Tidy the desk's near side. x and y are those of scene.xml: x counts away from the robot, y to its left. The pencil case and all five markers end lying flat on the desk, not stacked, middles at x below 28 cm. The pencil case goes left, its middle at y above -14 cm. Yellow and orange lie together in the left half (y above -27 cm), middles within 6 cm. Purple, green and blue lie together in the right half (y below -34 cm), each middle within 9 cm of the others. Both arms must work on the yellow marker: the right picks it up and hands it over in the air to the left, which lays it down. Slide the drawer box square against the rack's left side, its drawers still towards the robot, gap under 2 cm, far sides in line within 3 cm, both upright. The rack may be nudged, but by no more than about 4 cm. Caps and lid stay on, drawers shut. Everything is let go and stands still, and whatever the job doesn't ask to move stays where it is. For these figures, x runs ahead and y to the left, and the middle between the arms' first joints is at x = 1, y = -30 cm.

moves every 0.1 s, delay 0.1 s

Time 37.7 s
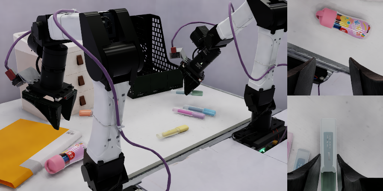C522 R539633594437576516524500597024 L444610480478597507532501595052

hold
R510501494500504500490
R519501487500508500490
R530505479500514500490
R538510474499520500490
R536514479499521499490
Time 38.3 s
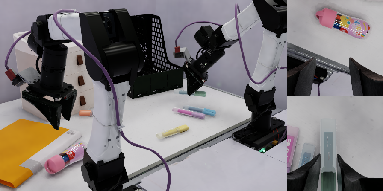C522 R544632588437575520529499596024 L444610480478597507532501595052

R534517488500523497490
R531517496501522495490
R526516501501519495490
R519518503501514496490
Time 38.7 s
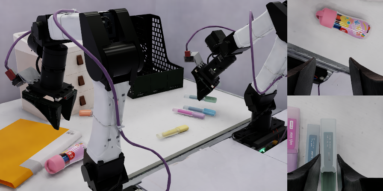C522 R552635583442576530544498590024 L444610480478597507532501595052

R512520505501510497490
R508522504501507498490
R507518504501506498490
R506517504500505498490
